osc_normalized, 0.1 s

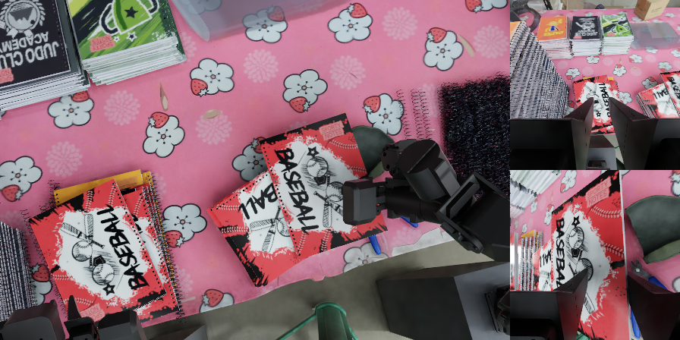R 240 -108 78, 38 53 -76, 1 -82 -57, 38. L 165 305 315, 70 -1 -72, -2 -100 0, 18. Camera 134 84 1066, 18 -4 -98, -24 -97 0

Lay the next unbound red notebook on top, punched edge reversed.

[-0.002, 0.000, 0.006, 0.005, -0.001, -0.001, 0.29, 0.000, 0.000, 0.000, 0.000, 0.000, 0.000, 0.58]
